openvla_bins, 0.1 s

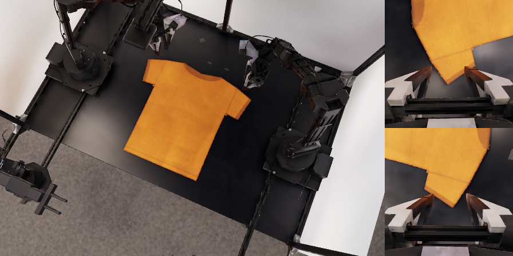R 210 -180 1279, -45 55 71, 16 -73 67, 55. L -124 -321 1320, 5 76 65, -52 57 -63, 56. Camera 1281, 0 -25 -97

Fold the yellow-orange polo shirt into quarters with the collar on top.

127 138 127 141 127 102 235 121 135 128 141 141 152 235
